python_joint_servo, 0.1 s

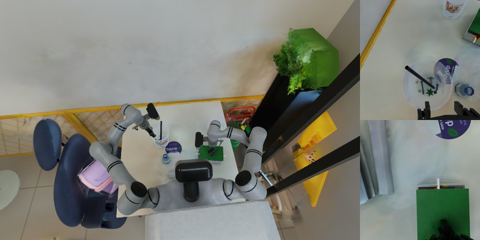R joints 59 83 -133 -90 -107 -90 163, 307 -181 89, -1 -7 -100, 98 -18 0, 12. L joints -62 -70 103 77 98 100 -153, 412 186 248, 17 -18 -97, -93 -37 -9, 51. Camera -148 41 1277, 52 -3 -85, -9 -100 -2
right.servo_j([1.036, 1.445, -2.324, -1.574, -1.865, -1.577, 2.837])
right.gripper.move(0.012)
left.servo_j([-1.088, -1.226, 1.803, 1.337, 1.718, 1.738, -2.666])
left.gripper.move(0.051)

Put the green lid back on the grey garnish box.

right.servo_j([1.048, 1.460, -2.326, -1.561, -1.867, -1.577, 2.841])
right.gripper.move(0.000)
left.gripper.move(0.052)
